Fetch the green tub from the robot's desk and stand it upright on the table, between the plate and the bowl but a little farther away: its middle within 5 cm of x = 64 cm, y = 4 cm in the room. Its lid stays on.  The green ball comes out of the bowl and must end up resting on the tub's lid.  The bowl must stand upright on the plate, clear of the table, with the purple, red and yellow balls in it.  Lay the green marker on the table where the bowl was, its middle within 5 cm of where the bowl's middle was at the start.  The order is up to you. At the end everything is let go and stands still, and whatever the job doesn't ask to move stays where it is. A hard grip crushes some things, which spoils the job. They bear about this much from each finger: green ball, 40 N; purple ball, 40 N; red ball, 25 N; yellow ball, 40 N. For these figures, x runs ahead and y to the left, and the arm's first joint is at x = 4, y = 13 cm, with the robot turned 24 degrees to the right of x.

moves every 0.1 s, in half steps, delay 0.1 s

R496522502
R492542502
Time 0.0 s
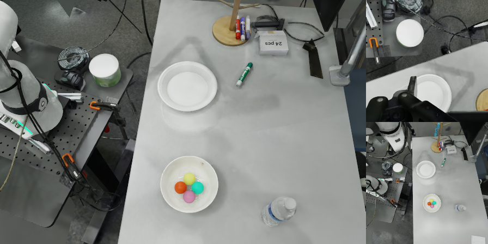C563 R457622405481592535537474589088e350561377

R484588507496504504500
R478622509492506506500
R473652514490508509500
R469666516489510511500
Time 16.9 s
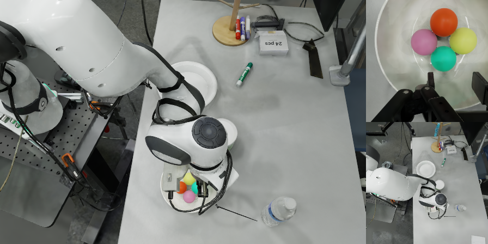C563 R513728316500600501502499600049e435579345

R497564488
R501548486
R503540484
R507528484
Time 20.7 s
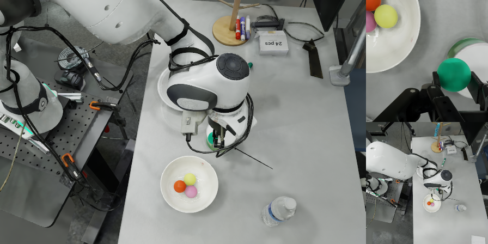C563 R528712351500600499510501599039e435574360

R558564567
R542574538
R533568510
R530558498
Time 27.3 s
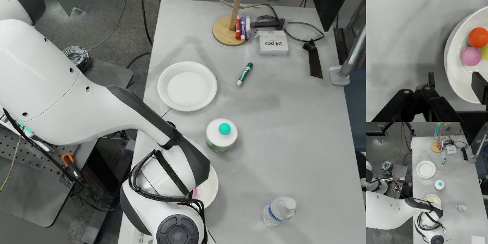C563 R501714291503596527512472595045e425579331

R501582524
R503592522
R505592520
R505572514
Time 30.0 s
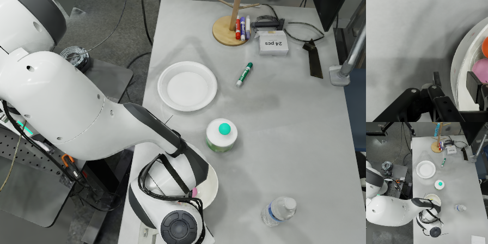C563 R502732296504596527512472595035e431586328

R498496502500500502465
R498496500500500502474
R498498500500500502483
R498498502500500502492
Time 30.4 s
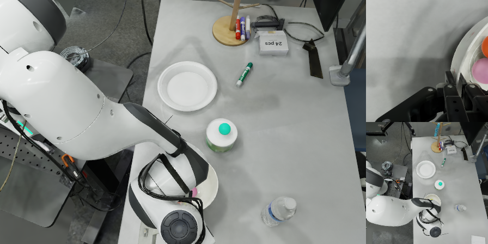C563 R502732295504596527512472595007e431586328

R498478502500500502494
R498456502500500502494
R493426516500500502494
R486402533
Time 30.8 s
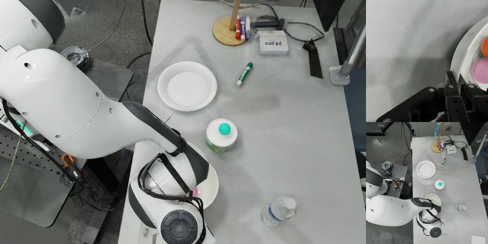C563 R502730295504596527512473595006e430585329

R470414574
R456434609
R444462639
R440482654
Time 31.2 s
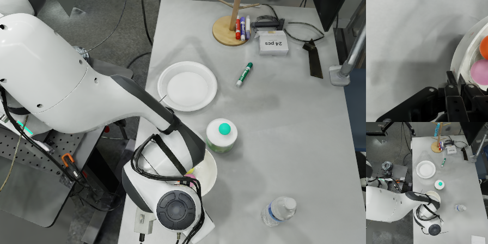C563 R499719304503596528510472595006e425576335

R446490653
R452492653
R466490650496504498494
R478488649496504496494
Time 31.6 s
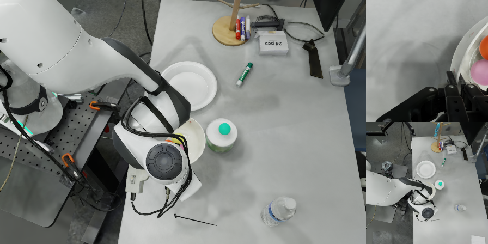C563 R492719329501596529510471595006e421569345

R494486649496504496494
R506488648494504496494
R520488645494506496494
R530488647496506496494
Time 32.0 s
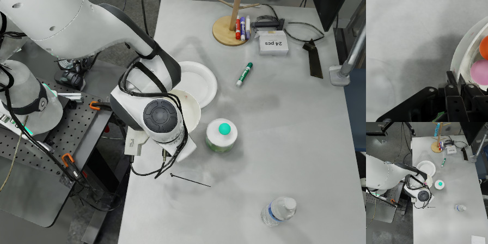C563 R490718352501596529510471595006e419565354

R538490646498506496494
R544490644498506496494
R548496638498506496494
R550504635498506496494
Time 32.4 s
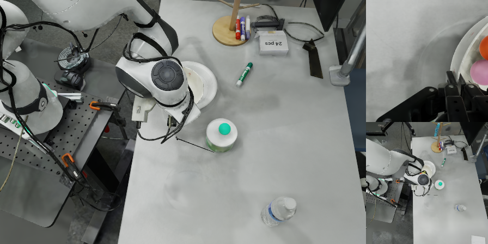C563 R494717378501596528510473596006e421564362

R544534606
R543562580
R538574542
R537574518
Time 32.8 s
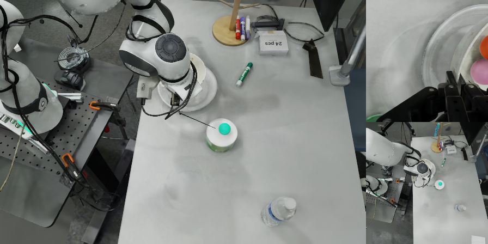C563 R495720391502596526510474596006e424566366

R536562506
R536550502
R534534500
R534522500
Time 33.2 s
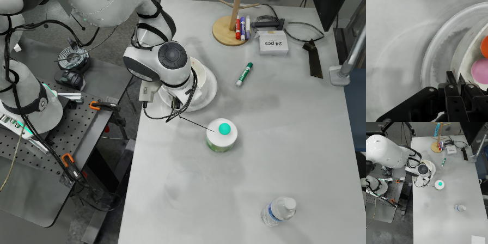C563 R496728393502596527512473595006e432571364

R532514498
R530510498
R530508498
R528510498
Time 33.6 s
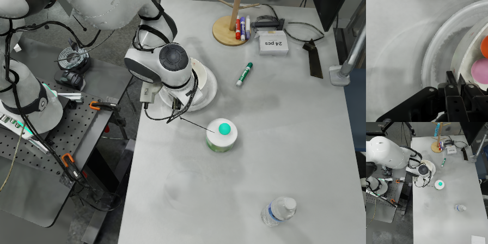C563 R497729393502596527512473595006e433572364

R524510499
R516510499
R508506502
R502502502
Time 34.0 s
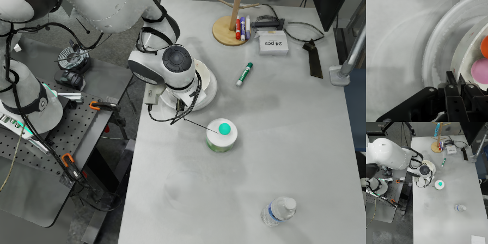C563 R500730393503596527512473595006e435574363

hold
R498496502
R498496500
R498496498
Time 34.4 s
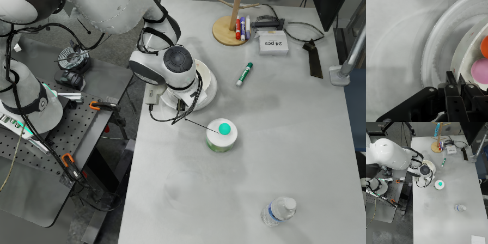C563 R500731393503596527512473595006e436574363

R498496498
R498496498
R498496498
R498496498
R498496498
R498496498500500500534
R498494498500500500534
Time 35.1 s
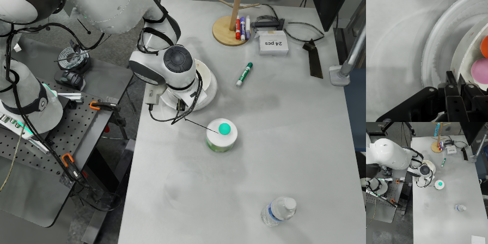C563 R500731393503596527512473595006e435574363

R496496500500500500533
R496498500500500502524
R492482494500500502516
R489466491500498502507
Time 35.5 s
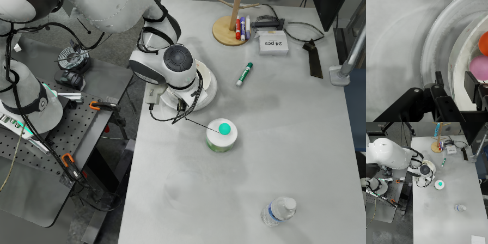C563 R501730393504596527512473595036e434573364

R491432482
R491404474
R513402483500488502500
R532412492496476500500
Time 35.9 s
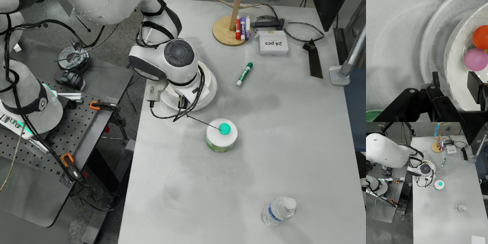C563 R503720391505596527510473596040e429569365

R561448517494460496500
R590478537492446492500
R611504556492438492500
R624522565492432492500
